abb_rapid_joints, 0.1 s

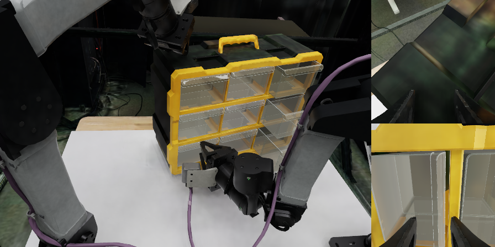R joints 72 121 32 81 49 -83, 246 35 94, 92 39 -8, 9 1 100, 31. L joints -32 89 101 -63 -1 0, 338 106 326, 55 -33 -77, -51 -86 0, 36. Camera -229 145 554, 78 -10 -61, -8 -100 5
T_ROB_R: MoveAbsJ [71.8,120.8,32.3,81.0,48.7,-83.1], vmax, fine, tool0;
T_ROB_R: g_MoveTo 31.3;
T_ROB_L: MoveAbsJ [-31.6,88.5,101.2,-62.7,-0.6,-0.3], vmax, fine, tool0;
T_ROB_L: g_MoveTo 35.6;

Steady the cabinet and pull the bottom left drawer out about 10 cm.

T_ROB_R: MoveAbsJ [70.3,122.4,35.2,80.4,48.6,-83.2], vmax, fine, tool0;
T_ROB_R: g_MoveTo 23.5;
T_ROB_L: MoveAbsJ [-31.7,89.2,100.9,-66.8,-0.8,-0.2], vmax, fine, tool0;
T_ROB_L: g_MoveTo 35.5;
